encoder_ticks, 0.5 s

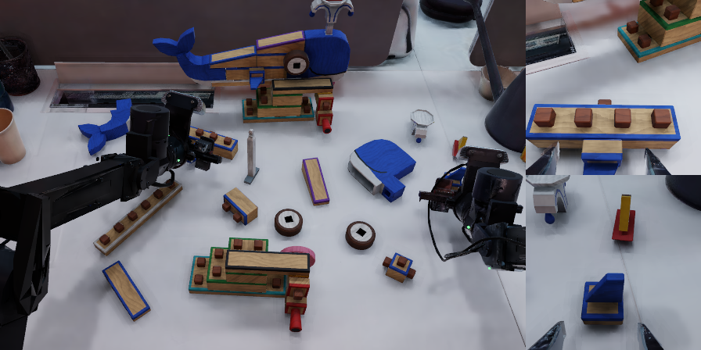R joints -7 121 63 30 4 2, 546 -372 35, 85 -15 -50, -18 -98 1, 45. L joints -13 137 100 8 6 5, 633 132 63, 80 -31 -50, -36 -93 0, 54. Camera 6 2 707, 64 0 -77, 1 -100 1
1970,3428,2765,2386,2092,2067,45,1899,3602,3191,2138,2120,2105,54

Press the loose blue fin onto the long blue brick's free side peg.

1969,3485,2832,2377,2091,2068,46,1897,3668,3289,2111,2115,2103,53
